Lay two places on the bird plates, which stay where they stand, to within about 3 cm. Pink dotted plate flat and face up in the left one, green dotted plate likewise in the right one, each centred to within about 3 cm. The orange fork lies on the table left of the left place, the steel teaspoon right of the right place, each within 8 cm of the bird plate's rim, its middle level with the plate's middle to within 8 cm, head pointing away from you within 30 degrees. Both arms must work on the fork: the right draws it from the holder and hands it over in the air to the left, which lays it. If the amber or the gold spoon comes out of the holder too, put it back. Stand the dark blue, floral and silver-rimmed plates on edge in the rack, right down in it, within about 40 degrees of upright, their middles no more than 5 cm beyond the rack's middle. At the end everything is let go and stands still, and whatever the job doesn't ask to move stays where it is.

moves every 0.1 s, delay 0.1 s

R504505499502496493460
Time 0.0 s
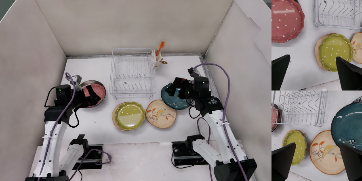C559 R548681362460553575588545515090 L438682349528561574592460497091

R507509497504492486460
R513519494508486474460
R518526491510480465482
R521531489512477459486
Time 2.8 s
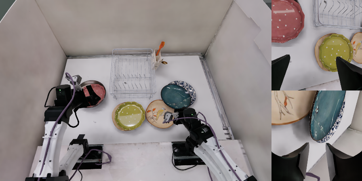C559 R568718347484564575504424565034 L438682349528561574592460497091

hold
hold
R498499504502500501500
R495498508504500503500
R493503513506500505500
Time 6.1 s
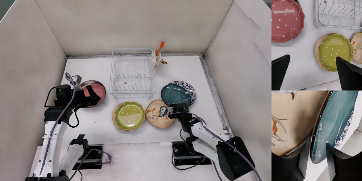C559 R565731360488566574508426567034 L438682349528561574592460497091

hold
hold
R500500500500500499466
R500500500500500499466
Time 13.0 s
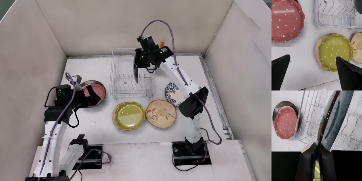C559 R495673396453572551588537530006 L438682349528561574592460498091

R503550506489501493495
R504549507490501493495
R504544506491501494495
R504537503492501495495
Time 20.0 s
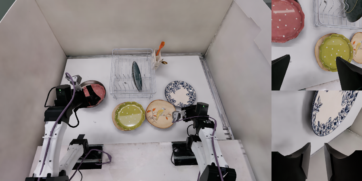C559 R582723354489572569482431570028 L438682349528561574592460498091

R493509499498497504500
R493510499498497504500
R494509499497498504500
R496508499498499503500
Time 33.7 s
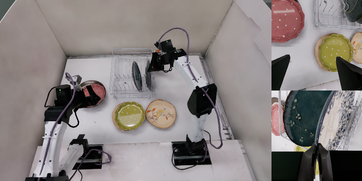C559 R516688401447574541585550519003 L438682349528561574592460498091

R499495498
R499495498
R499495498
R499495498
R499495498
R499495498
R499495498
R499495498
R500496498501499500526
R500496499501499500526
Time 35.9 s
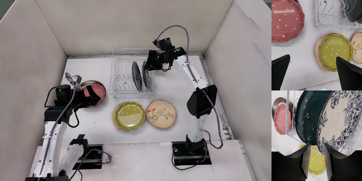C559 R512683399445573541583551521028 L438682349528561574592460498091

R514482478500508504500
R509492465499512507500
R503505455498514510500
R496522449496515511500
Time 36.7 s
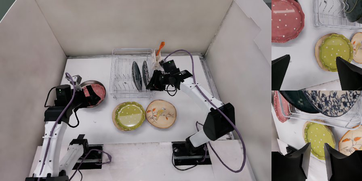C559 R515694369444574538579561498028 L438682349528561574592460498091

R490532453495518512500
R491534452494519512500
R491535453493519512500
R493533456494517510500
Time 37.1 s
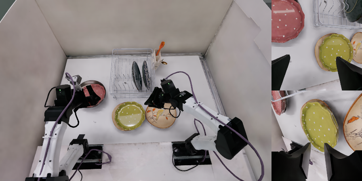C559 R513706349442572537573567484028 L438682349528561574592460498091

R494531461494515509500
R496525472496511506500
R499521480497508503500
R500513493499506501500
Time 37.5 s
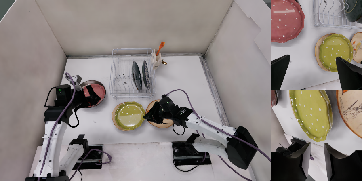C559 R511715333440572535567569474028 L438682349528561574592460498091

R501508500501505500500
R502506504502505500500
R502506504502504499500
R503507503502504499500
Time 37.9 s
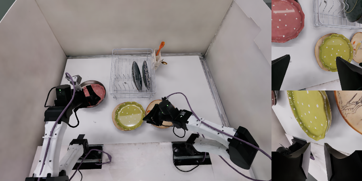C559 R510716331440571536565570471028 L438682349528561574592460498091

R503507503501503499500
R503506502501503499500
R502503502
R501501502
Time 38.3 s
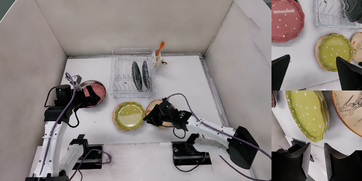C559 R511717332441572538565570470028 L438682349528561574592460498091

hold
hold
hold
hold
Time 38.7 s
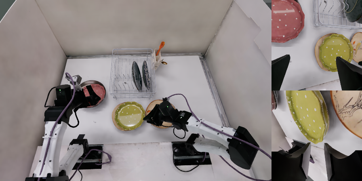C559 R511717332441571539565570470028 L438682349528561574592460498091

R499502501500500500510
R497503502501501499510
R494508502500501498508
R492513502499501497500
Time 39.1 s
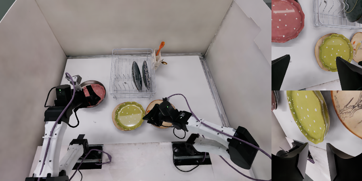C559 R511717332441571540565570471037 L438682349528561574592460498091

R489518503497501495500
R488518505497500495500
R487518507496500494500
R485515510496500494500
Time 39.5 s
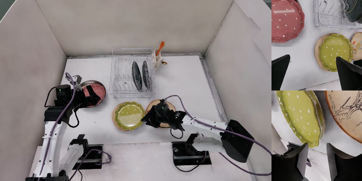C559 R509724332446576536569565468038 L438682349528561574592460498091

R484510512496500495500
R483507512497499496500
R488505508498500497500
R492506505498500497500
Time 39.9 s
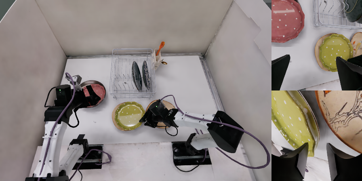C559 R507731333452582532574557465038 L438682349528561574592460498091

R495502503
R495498504
R494496505
R494495505
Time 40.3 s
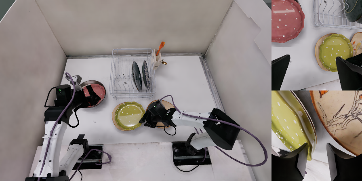C559 R507733333454583530575555464038 L438682349528561574592460498091

R494495505
R494495505
R495496504
R498499502
hold
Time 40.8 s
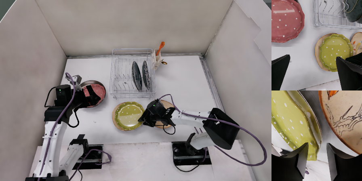C559 R505731334453582531575556464038 L438682349528561574592460498091

R501502499
R501501499
hold
hold
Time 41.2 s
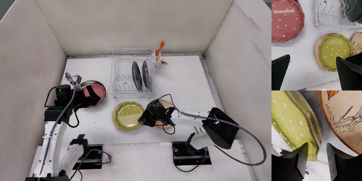C559 R505731334453583531575556464038 L438682349528561574592460498091

R501500499500499500462
R501500500500500500462
R500500500500499500475
R502502499500499499489
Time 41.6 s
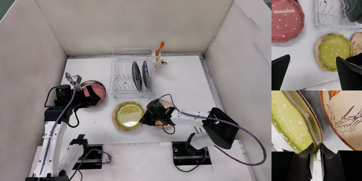C559 R504731334453583531574556463012 L438682349528561574592460498091

R502502498500499499489
R502502499500499499489
R502502499
R502502499
R502502499
R502502499
R502502499
R502502499
R502502498
R502502498
R502502498
R502502498
R502502498
R502502498
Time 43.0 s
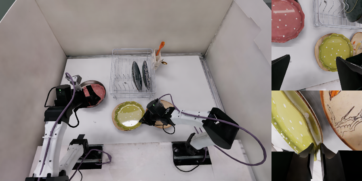C559 R505731335453582531574556464012 L438682349528561574592460498091

R502502498
R499494499500500501490
R496486500501500503490
R490469502503499507490
R484452503506499512490
R480441502508498516490
R475433502510497519490
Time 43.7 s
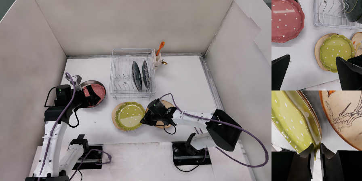C559 R506729333454583531576555465011 L438682349528561574592460498091

R484430499511496523490
R494427496512495527490
R514431489510494529490
R532444479507492528490
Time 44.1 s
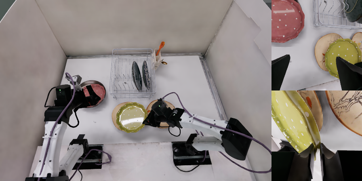C559 R510720329448579532574561472011 L438682349528561574592460498091

R544453478506492525490
R547455477506490523490
R546456489508490520490
R545458499510489518490
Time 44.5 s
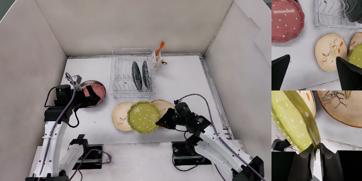C559 R529712325438569537564572474011 L438682349528561574592460498091

R542471513509485510490
R539478523509480503490
R530489533508471499490
R526499539507468496490
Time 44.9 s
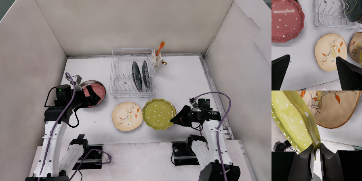C559 R550713329441574532567567468011 L438682349528561574592460498091

R520503543506471496490
R519506543505476495490
R510501536505485498490
R502498527502491502490
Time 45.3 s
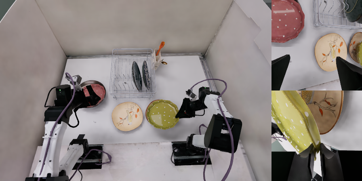C559 R558719338441580510579559486011 L438682349528561574592460498091

R494493516502497505490
R491488511502501506490
R490485510502503507490
R490484511502504507490
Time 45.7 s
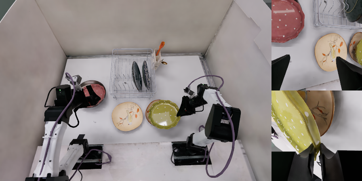C559 R560722340444582505582557492011 L438682349528561574592460498091

R489483511502504508490
R489483511502504508490
R489484510502504508490
R489486506501504508490
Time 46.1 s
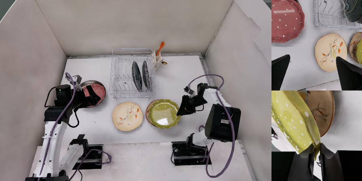C559 R561721342444583506582556493011 L438682349528561574592460498091

R489489503500503508490
R490491501500502507490
R492492501500501506490
R494494501501500504490
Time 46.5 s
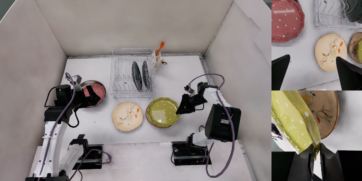C559 R559719343441580507580559490011 L438682349528561574592460498091

R497497500
hold
hold
hold
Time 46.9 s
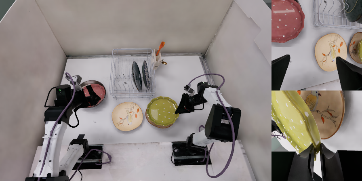C559 R557718343438578508578562490011 L438682349528561574592460498091

hold
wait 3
R501504503501500500490
R501507506503501500490
R501514508503501501490
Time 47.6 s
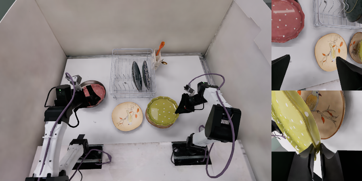C559 R558718343438578508578562491011 L438682349528561574592460498091

R500522510503502502490
R499529507501502503490
R498534505499502504490
R499533504498503504490
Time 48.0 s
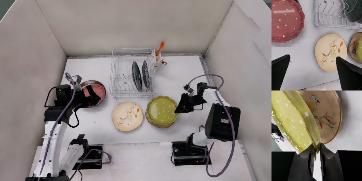C559 R557721345438578511577563493011 L438682349528561574592460498091

R499530504498503503490
R499523502497503503490
R499518499496503503490
R498513497496502503490
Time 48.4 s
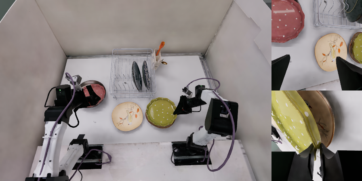C559 R557728346437577511576564492011 L438682349528561574592460498091

R498510496496502502490
R498508496496502502490
R499508495496502502490
R499508495496502502490
R498508495496502502490
R499507496496502502490
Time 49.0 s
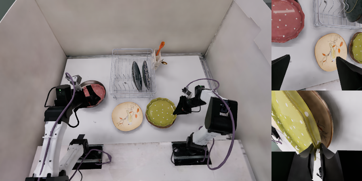C559 R557729346436576510576565491011 L438682349528561574592460498091

R500505498498502501490
hold
hold
hold
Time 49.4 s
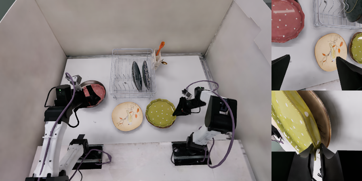C559 R557731345435576509575566488011 L438682349528561574592460498091

hold
hold
hold
R500500500500500500514 L500500500500500500460
R500500500500500500512 L500500500500500500460
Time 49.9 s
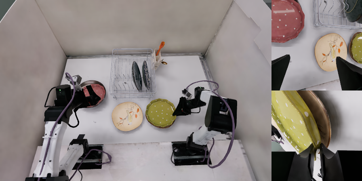C559 R557731345435575509574566488011 L438682349528561574592460498086

R500500500500500499511 L500500500500500500460
R503502499 L500500500500500500475
R503502499 L500500500500500500480
R503503499 L500500500500500500491
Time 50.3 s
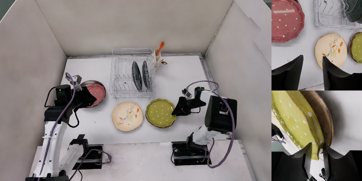C559 R556730346433574510573567488023 L438682349528561574592460498033

R503502499
R503502499
R504502499
R507497497500498497500 L497502502498493496500
R510491496500497498500 L495504504497485492500
R516482494499497498500 L491512506493473485500
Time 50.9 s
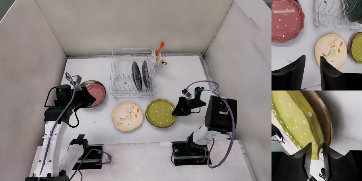C559 R556730345434575509574567487023 L438682349528561574591459499029

R523474495500497498500 L487520507490464480500
R525470506508496493500 L484527506487457476500
R523469513514494488500 L484528506487454475500
R512471521524488480500 L484527506487453474500
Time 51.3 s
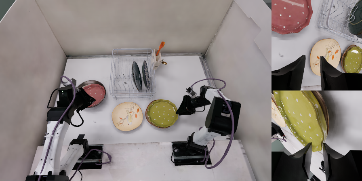C559 R562724346436576512575566488023 L435689350517567573579447531029

R505473527530485473500 L483528506487452474500
R499474531535481469500 L483528506487452474500
R499473538538481467500 L484529506487452474500
R502472544540483466500 L483531506486452474500
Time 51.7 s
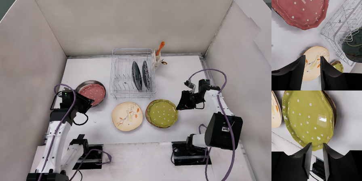C559 R560714350448582525585550516023 L432696351504573568545438564029

R503469549542484466500 L483533505485452475500
R503465552544484466500 L484531503486457478500
R503461554545484466500 L486529501487461480500
R501459553546484466500 L488523499490472486500
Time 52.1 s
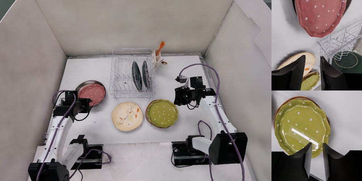C559 R556706358462580545587515546023 L428704353497582557500443582029

R499457552546485467500 L491519497492480492500
R498461547542487470500 L494514496494489496500
R498466541538489473500 L495510496496493498500
R500476532528493480500 L495509495496495500500
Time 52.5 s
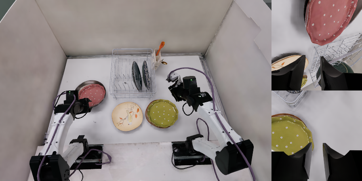C559 R552696367469568567575475561023 L426708353496586551480449584029

R500484524520496486500 L496509495496497500500
R503488519514499491500 L497509495496497501500
R504489516510501494500 L497509495496498501500
R504490515509501495500 L497508495497498501500
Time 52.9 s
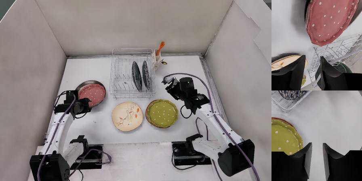C559 R550694370470561573567459562023 L426709353496586550478450584029

R504490514508502496500 L497506495
R504490514508502497500 L498503496
R504491513508502497500 L499501498
R503492512507502497500
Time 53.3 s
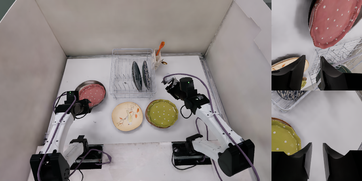C559 R551693371471560574566457561023 L425711352495587548478452585029

R502495509505502498500
R501498505
R500501503
R499503500
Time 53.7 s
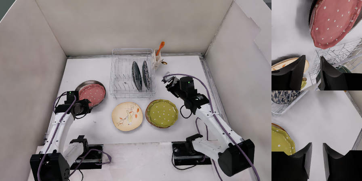C559 R551690374473556579566451557023 L425711352494588548477452585029

R499504499
R499503498
R499502499
hold
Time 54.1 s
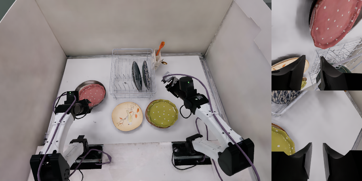C559 R551691374474556578566451557023 L425711352494588548477452585029

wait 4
L500500504502500500500
L500500508504500500500
L499505512505500499500
L499508517508500499500
L498511520508500499500
L499513521508500499500
